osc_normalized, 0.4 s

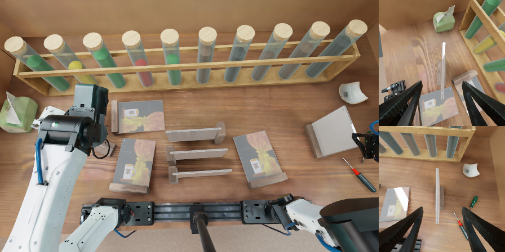R 206 -477 226, 60 5 -80, 11 -99 2, 71. L 226 333 226, 23 58 -78, 94 -34 2, 71. Camera 62 27 786, 31 -1 -95, -2 -100 0

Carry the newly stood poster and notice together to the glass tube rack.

[0.148, 0.020, -0.209, -0.011, -0.024, 0.011, -0.54, 0.091, 0.134, -0.198, 0.002, 0.011, -0.028, -0.54]
